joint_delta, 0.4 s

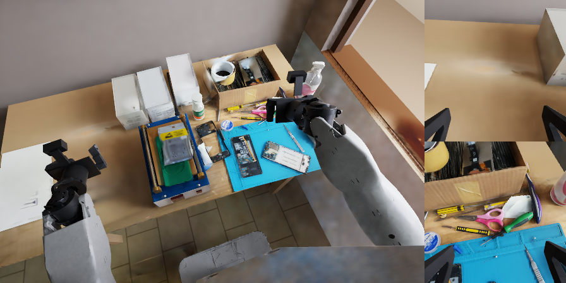R joints 12 -24 2 129 -66 -54 -58, 490 -294 164, 71 -14 -69, -23 -97 -3, 89. L joints -13 9 10 -116 11 40 1, 551 339 126, 90 6 -44, 7 -100 0, 89. Torso joints -246. Base. Head -18 62. Camera 178 37 705, 43 -14 -89, -32 -95 -1

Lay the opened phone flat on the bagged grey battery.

R509477513468452499482500 L491497493540494450501500 T539 B500500500 E500501
